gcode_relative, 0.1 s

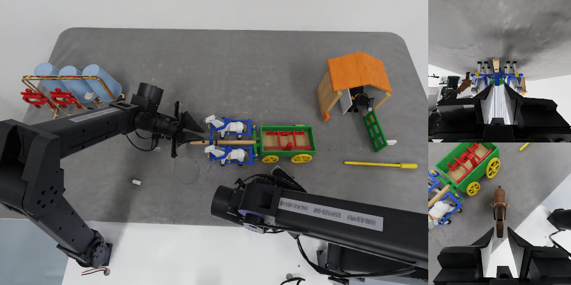R 129 -140 99, 30 -30 -91, -71 -71 0, 27. L 327 45 83, 3 -82 -58, 100 4 0, 21. Camera 3 -16 717, 43 3 -90, 3 -100 -2

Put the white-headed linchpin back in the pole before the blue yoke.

T1 G91 G1 X0.0 Y0.0 Z0.0 A0.0 B0.0 C0.0 S27.6
T2 G91 G1 X-3.7 Y6.3 Z0.1 A3.5 B-0.4 C-0.4 S20.6
